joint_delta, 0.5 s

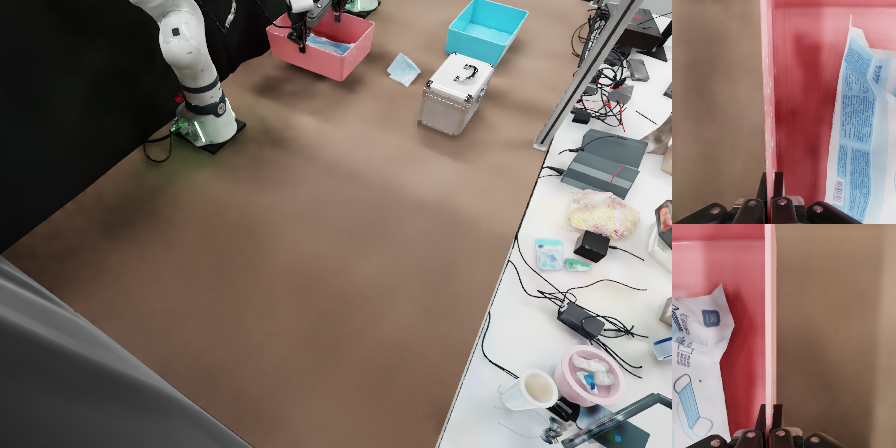R joints 44 -22 29 -160 22 143 52, 122 -160 167, -1 9 -100, 3 -100 -9, 4. L joints -35 -8 -40 -145 -10 143 -67, 125 75 175, 0 -8 -100, 1 -100 8, 4. Camera 847 -1152 867, -29 49 -82, 86 52 1

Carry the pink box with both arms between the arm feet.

R507493533515500489556496 L469445500455446504513496
